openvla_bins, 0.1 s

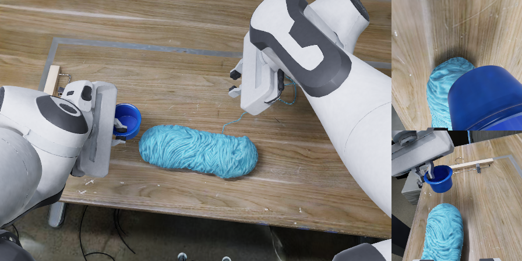R 82 -100 871, -64 37 67, 10 -82 56, 34. L -166 9 931, 62 18 76, 8 -98 17, 10. Camera 1040, 0 -37 -93

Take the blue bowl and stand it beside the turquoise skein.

128 128 128 128 128 128 111 121 131 136 128 128 128 0
